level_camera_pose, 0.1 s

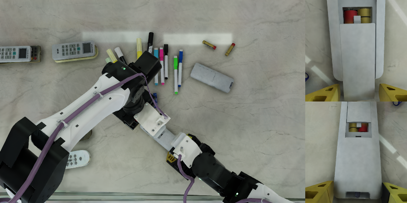R 57 833 35, -57 67 48, 64 0 77, 44. L -46 826 122, 14 97 -20, -65 -7 -76, 36. Camera 847, -1 98 20, 100 1 0
R514708259443567548564500577044 L488707280514597480435493424036

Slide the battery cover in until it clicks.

R514708259443567548564499577034 L485706284515598485436498424035
